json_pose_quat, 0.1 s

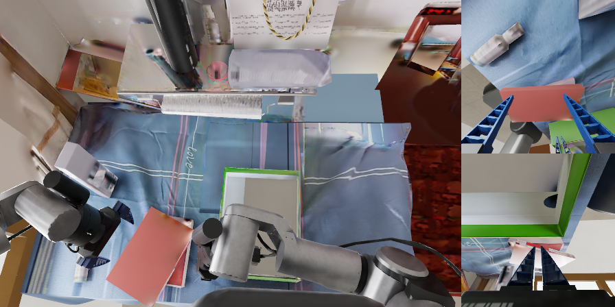R 237 141 82, 2 37 -93, -100 2 -1, 11. L 261 350 82, -4 -10 -99, 90 -43 0, 101. Camera 144 -11 935, 39 10 -92, 5 -100 -8
{"right": {"position": [0.237, 0.141, 0.082], "rotation": [0.137, -0.689, 0.700, 0.128], "gripper": 0.011}, "left": {"position": [0.261, 0.350, 0.082], "rotation": [0.030, 0.845, 0.532, -0.044], "gripper": 0.101}}

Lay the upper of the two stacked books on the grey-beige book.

{"right": {"position": [0.235, 0.141, 0.080], "rotation": [0.137, -0.690, 0.699, 0.128]}, "left": {"position": [0.259, 0.354, 0.082], "rotation": [0.025, 0.844, 0.534, -0.044]}}
